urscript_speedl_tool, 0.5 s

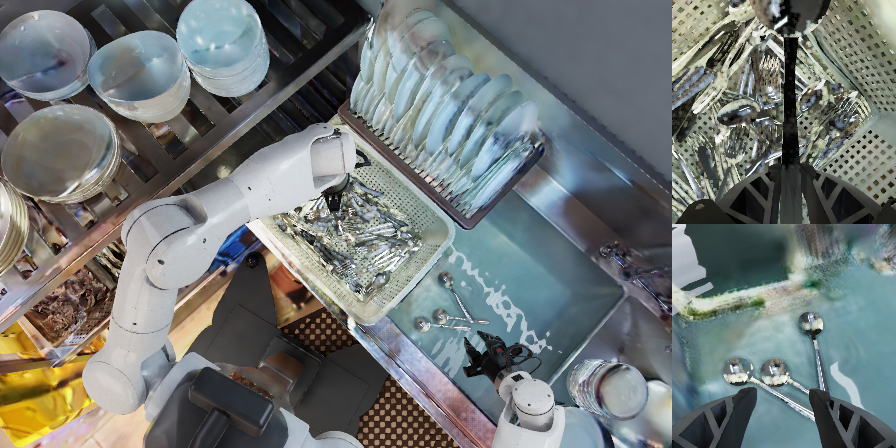R 356 1186 -44, -24 81 54, 92 0 40, 37. L 2 1019 306, 6 100 6, -9 -5 99, 10. Camera 1367, 0 98 21, 100 0 0

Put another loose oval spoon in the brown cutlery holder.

speedl(in_tool([0.000, 0.000, 0.000, 0.00, 0.00, 0.00]), a=5) # right
rq_move(140) # right
speedl(in_tool([0.100, -0.045, -0.009, 0.02, 0.10, 0.39]), a=5) # left
rq_move(255) # left
